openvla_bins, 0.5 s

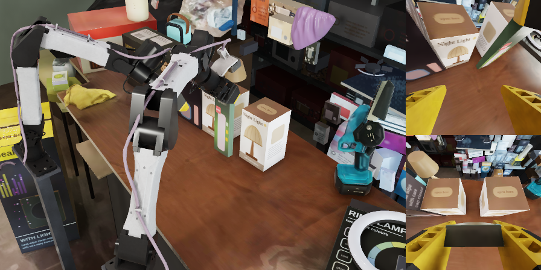R 69 -126 1256, 53 30 79, 67 43 -61, 60. L -68 -103 1332, 75 52 41, 26 33 -91, 91. Camera 884, 0 -81 -59

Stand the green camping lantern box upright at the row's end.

132 128 129 128 128 128 50 128 128 128 128 128 128 248
